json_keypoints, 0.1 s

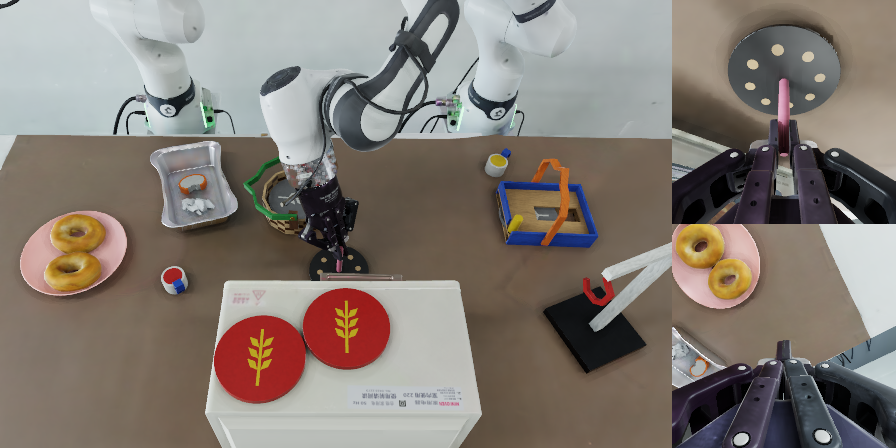R 343 -608 326, 0 0 -100, -50 -87 0, 0. L 520 3 71, 31 29 -90, -68 73 1, 11. Camera 1059 -40 887, -59 4 -80, 2 100 3
{"right": {"points": [343.4, -607.8, 446.0, 348.1, -599.1, 326.0, 338.2, -616.5, 326.0]}, "left": {"points": [482.8, -32.1, 180.0, 509.1, 14.6, 71.6, 530.2, -8.1, 71.3]}}

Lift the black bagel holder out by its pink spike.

{"right": {"points": [343.3, -607.9, 446.0, 348.0, -599.1, 326.0, 338.1, -616.5, 326.0]}, "left": {"points": [489.0, -34.8, 180.5, 518.7, 7.8, 71.8, 532.6, -7.1, 71.7]}}
